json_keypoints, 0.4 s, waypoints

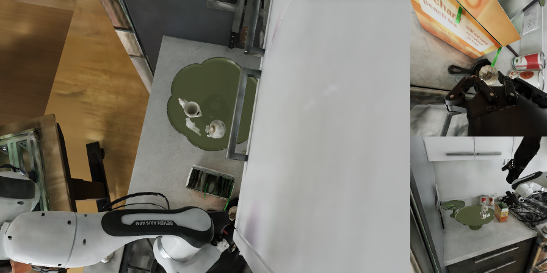R 753 -255 45, 52 35 -78, 85 -13 51, 55. Camera 669 -170 1071, 5 18 -98, 97 -25 0
{"arm": {"points": [690.2, -296.8, 138.1, 721.1, -249.9, 25.5, 785.0, -259.8, 64.1]}}

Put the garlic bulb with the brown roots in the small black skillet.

{"arm": {"points": [696.1, -294.9, 139.0, 742.8, -250.1, 36.4, 773.5, -254.8, 54.7]}}
